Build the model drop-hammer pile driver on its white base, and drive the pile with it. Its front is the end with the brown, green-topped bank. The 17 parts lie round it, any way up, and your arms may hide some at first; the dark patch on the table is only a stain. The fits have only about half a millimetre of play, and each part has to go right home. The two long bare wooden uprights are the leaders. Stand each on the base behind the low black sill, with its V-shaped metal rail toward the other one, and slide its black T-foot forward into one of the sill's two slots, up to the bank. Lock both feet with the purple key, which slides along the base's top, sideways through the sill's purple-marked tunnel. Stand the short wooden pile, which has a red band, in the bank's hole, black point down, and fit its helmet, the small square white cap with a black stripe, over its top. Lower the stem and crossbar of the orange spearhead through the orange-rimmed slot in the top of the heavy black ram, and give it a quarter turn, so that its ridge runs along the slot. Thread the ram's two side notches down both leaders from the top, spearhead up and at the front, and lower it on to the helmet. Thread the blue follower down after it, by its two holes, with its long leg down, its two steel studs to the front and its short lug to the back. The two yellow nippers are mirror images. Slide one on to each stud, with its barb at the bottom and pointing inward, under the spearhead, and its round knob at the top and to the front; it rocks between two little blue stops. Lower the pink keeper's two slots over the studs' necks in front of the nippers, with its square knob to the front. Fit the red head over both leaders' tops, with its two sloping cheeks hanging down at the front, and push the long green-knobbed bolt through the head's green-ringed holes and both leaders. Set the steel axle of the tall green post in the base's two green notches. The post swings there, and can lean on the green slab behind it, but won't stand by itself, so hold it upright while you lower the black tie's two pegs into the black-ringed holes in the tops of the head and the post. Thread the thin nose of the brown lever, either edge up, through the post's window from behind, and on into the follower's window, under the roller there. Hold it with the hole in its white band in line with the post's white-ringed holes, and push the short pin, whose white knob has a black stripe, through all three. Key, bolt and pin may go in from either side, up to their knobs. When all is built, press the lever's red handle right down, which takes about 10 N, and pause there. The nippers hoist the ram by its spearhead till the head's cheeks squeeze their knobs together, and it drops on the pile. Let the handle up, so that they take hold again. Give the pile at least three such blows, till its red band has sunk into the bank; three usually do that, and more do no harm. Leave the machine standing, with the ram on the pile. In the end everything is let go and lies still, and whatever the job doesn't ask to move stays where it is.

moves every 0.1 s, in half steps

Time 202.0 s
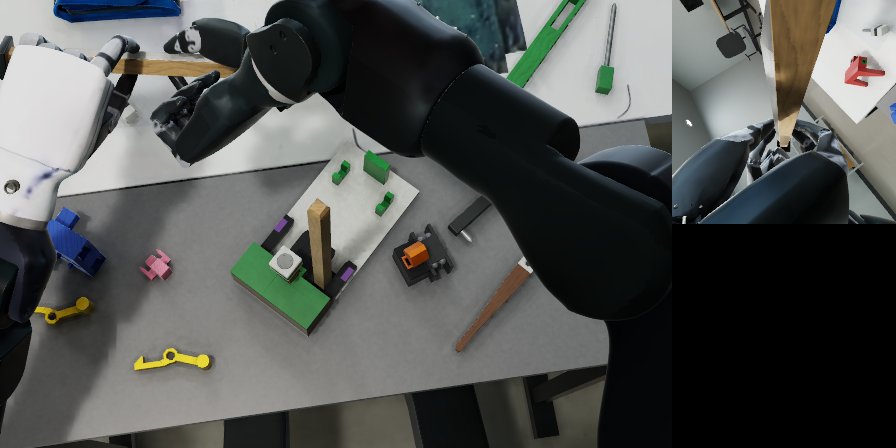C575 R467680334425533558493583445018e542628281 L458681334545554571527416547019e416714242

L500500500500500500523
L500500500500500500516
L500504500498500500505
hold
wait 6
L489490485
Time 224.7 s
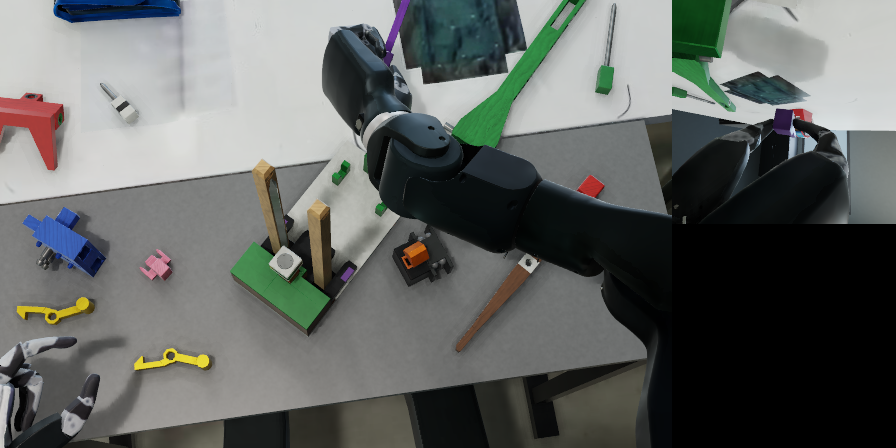C575 R514734358540560570411507545018e571685287 L442715273583509556457447573034e423729168

R518482484512466497490
R517484473511466495490
R517484467511466495490
R516484459510464497490
R516486453508464497490
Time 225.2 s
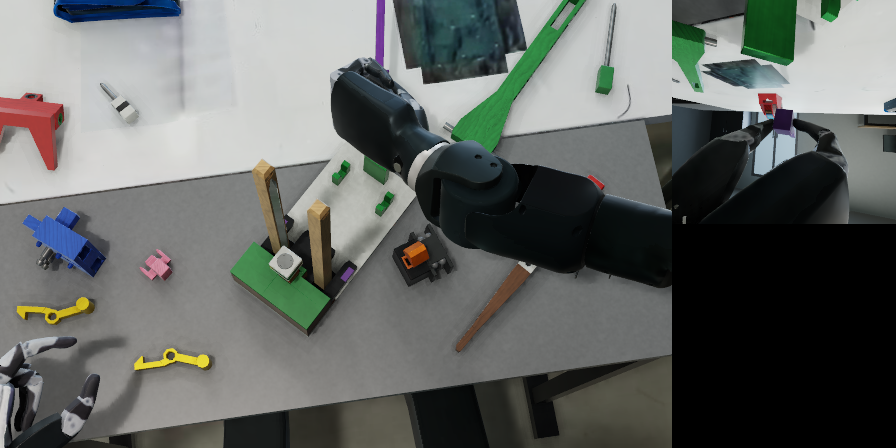C575 R514730349515551585401506514018e585682285 L442715273583509556457447573034e423729168

R521490446509464495490
R522490440509464495490
R522492434505466494490
R522492432505468494490
R520494456503478494490
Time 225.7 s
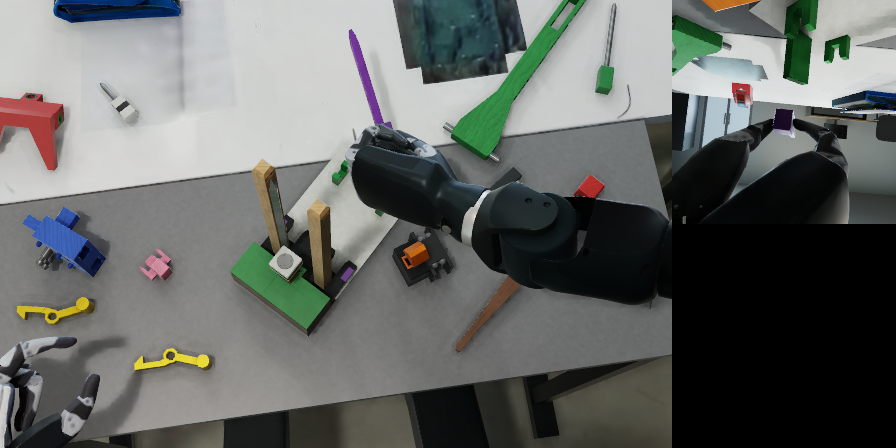C575 R515728334491546588402510485018e598678282 L442715273583509556457447573034e423729168

R520496454502480496490
R518494441504474496490e544488478
R516494441500476496490
R524500442499480494490
R522498436501476494490
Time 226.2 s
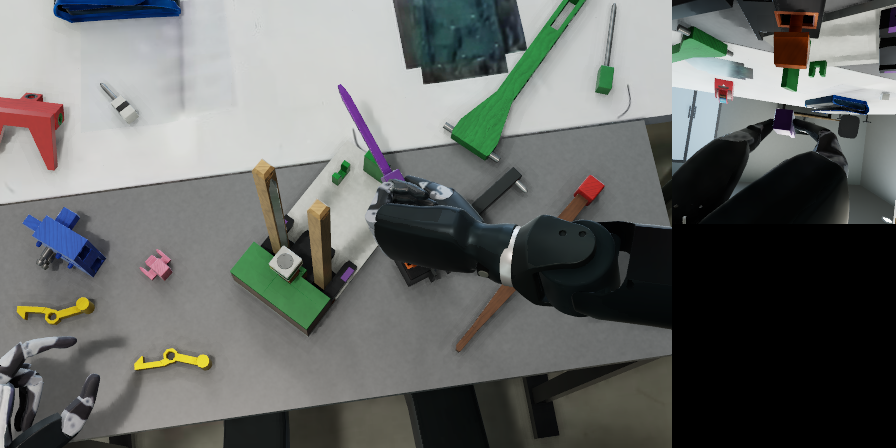C575 R518727319473546585408514463018e607674278 L442715273583509556457447573034e423729168

R521498432500474496490
R526508434499478494490
R530516437497482492490
R528520438495484491490
R525522448493486493490
